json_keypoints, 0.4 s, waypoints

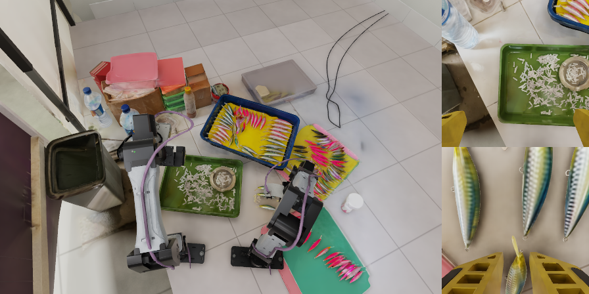R 233 -260 21, 0 11 -99, 100 -7 -1, 24. L 267 199 308, 45 2 -89, 1 -100 -1, 94. Camera -84 -6 994, 50 2 -87, 6 -100 1
{"right": {"points": [234.0, -273.6, 139.8, 211.7, -258.4, 20.8, 255.2, -261.5, 20.3]}, "left": {"points": [212.7, 197.0, 415.0, 267.8, 142.0, 307.3, 266.3, 256.3, 308.8]}}

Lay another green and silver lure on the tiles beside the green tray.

{"right": {"points": [247.7, -264.4, 214.1, 226.9, -247.4, 95.2, 269.5, -252.7, 94.7]}, "left": {"points": [212.6, 197.0, 415.0, 267.7, 142.0, 307.3, 266.2, 256.4, 308.9]}}
